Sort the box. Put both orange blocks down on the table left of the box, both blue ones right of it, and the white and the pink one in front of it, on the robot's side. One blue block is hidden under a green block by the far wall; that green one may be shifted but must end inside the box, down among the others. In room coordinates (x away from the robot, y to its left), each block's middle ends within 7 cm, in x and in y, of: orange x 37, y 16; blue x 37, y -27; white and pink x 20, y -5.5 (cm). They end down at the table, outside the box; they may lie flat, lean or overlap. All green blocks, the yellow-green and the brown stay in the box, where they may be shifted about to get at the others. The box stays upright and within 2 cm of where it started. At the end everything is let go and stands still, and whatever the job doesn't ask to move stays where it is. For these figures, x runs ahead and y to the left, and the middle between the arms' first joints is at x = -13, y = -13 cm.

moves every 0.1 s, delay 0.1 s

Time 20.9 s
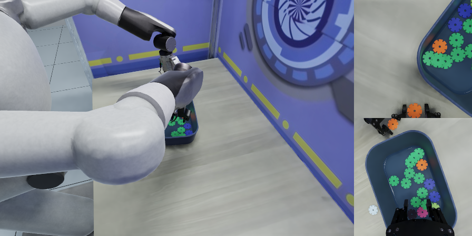C546 R501657395497593535596512475039e479567302 L494674450512599488428500431040e420567462

L499446513
R503504511501499500500 L497453526
R506508523 L493465534
R505523524e492512534 L492482531
R504537522500499500500e489521535 L496492525
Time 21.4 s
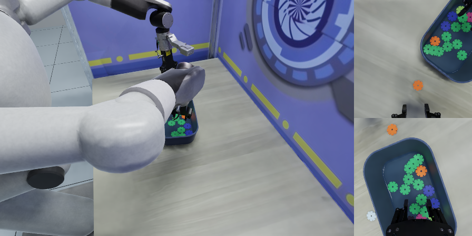C546 R502658399497593536596512476039e478568307 L492654459511599487427500431040e413556467

R502535511 L497498513
R498527504 L499499505
R499516500
R497510499
R495504499
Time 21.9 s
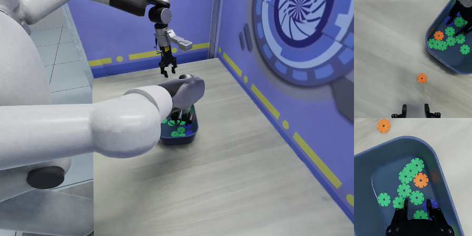C546 R504672405497593536597512477039e474576317 L491652465512599488428500431040e411555468

R492504498
R490503498e501508492
R488503498e501509492
R488503498
R488503498
